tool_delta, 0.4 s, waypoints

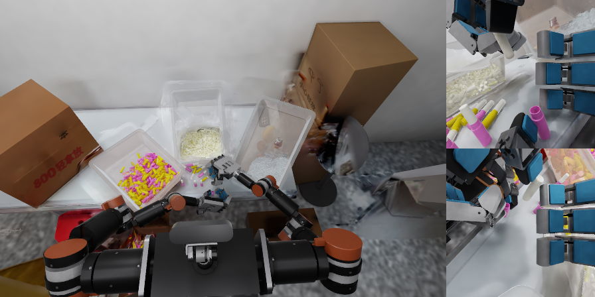R -48 1243 574, -26 91 -33, 22 -27 -94, 3, tips -98 -73 130, -86 -91 121, -55 -96 105, -30 -110 99. L -38 1335 550, 2 15 99, 100 -6 -1, 10, tips -101 72 131, -88 97 123, -56 102 111, -30 115 102. Camera 1370, 1 84 53, 100 -1 0

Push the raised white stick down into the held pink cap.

R483500528499501498499t500501500m500500499r500500499 L500500500500499500499t500500500i500500500
